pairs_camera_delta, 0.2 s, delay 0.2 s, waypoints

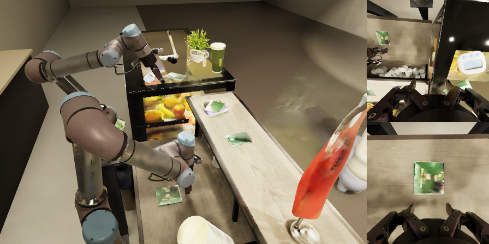R 9 319 1235, 0 82 58, -21 -56 80, 88. L -117 -232 1358, 44 65 62, -28 -55 79, 88. Camera 1019, 1 -82 -58

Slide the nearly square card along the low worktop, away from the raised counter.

R: position x=-2 y=+23 z=+13 rotation rx=-0.2 ry=-0.3 rz=+0.2
